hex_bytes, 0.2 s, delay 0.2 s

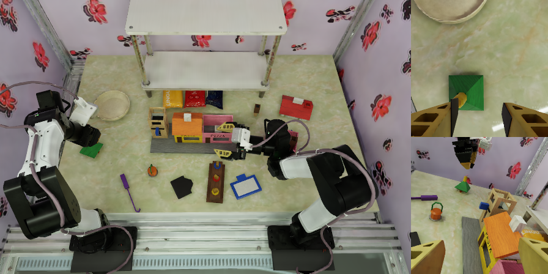R 46 789 434, -97 9 20, 16 -36 92, 60. L -379 818 472, 10 90 42, 92 7 -37, 39. Camera 952, 0 87 49, 100 0 0

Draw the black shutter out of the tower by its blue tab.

8008008008008008005B684F96E7DE86B89879297F
